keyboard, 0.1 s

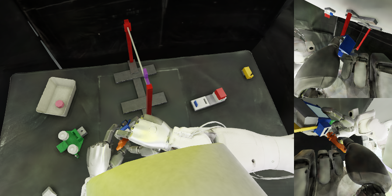R -74 601 126, -63 78 2, 54 46 -70, 12, tips -45 -86 194, -43 -105 195, -27 -77 97, -7 -79 92, 11 -86 82. L -88 690 171, 51 40 76, -63 -43 65, 42, tips -51 68 197, -52 122 197, -27 78 98, -5 80 93, 13 86 84. Camera 800, 0 91 42, 100 0 0

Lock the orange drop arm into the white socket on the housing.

R> d1 f1 w1 x12 L> x42
